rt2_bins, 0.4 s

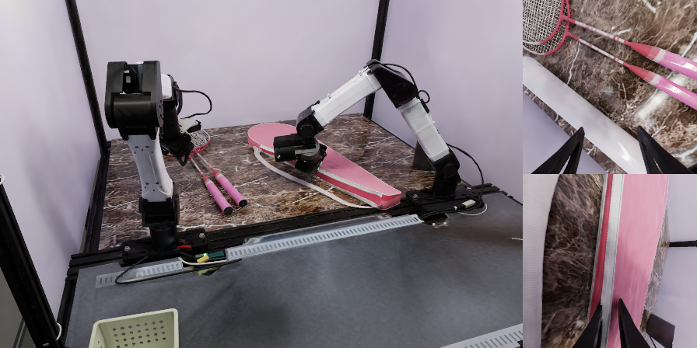R 249 -88 40, 65 -36 -67, 41 -58 70, 17. L 272 343 117, 34 -6 -94, -75 -63 -23, 70. Camera -764 375 618, 84 -24 -49, -28 -96 0

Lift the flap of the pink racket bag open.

0 131 125 130 151 156 124 215 113 108 128 144 127 72 84
